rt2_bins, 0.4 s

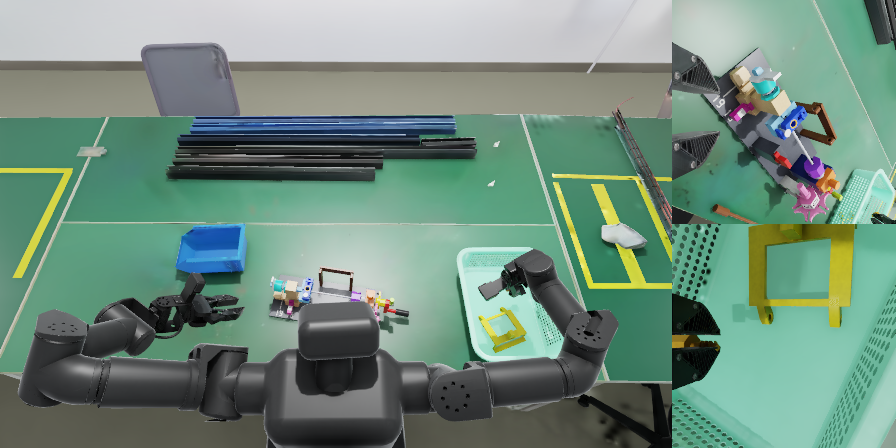R 399 -587 110, 12 -26 -96, 91 42 1, 12. L 282 299 225, 36 -66 -66, -78 -60 17, 37. Camera -161 -12 1384, 54 1 -84, 1 -100 -1

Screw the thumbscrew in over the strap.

0 129 189 146 117 98 179 255 172 74 158 144 179 132 170
